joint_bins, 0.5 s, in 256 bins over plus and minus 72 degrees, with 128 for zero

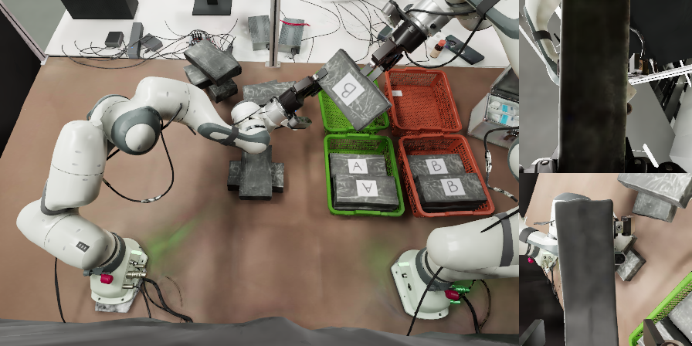R joints -4 3 13 -99 41 84 -34, 469 -265 449, -35 62 -70, 50 -51 -70, 88. L joints -26 51 -28 -89 -143 95 -77, 513 -159 411, 20 -72 67, 50 -51 -70, 49. Camera -171 12 1095, 44 3 -90, 4 -100 -1

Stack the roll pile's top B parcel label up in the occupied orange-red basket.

129 127 129 124 129 132 127 255 128 128 128 128 128 128 128 28
